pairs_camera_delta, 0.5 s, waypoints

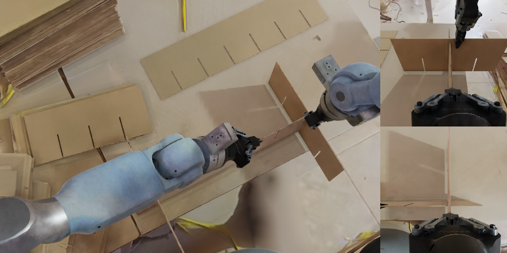R 288 -7 1235, -5 22 97, 89 -44 15, 2. L 163 35 1223, 63 -10 77, 47 84 -27, 2. Camera 1292, 0 -31 -95

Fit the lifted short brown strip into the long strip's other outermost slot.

R: position x=+0 y=+2 z=+8 rotation rx=+0.0 ry=-0.1 rz=+0.1 grip=-2 | L: position x=+0 y=+0 z=+0 rotation rx=+0.0 ry=+0.1 rz=+0.1 grip=-2
